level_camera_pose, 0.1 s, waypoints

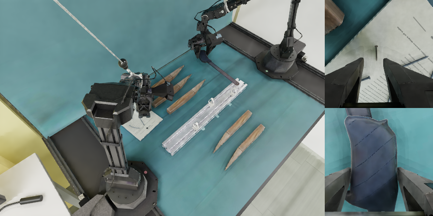R 210 761 852, 5 98 -17, -94 -1 -35, 47. L -76 763 505, 0 100 -1, 8 -1 -100, 20. Camera 792, 0 83 56, 100 0 0
R553690463505598483406499465047 L481691376500600499508499400020

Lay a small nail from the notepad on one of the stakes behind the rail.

R554694463508598482406501465003 L481694376499600498509498400020
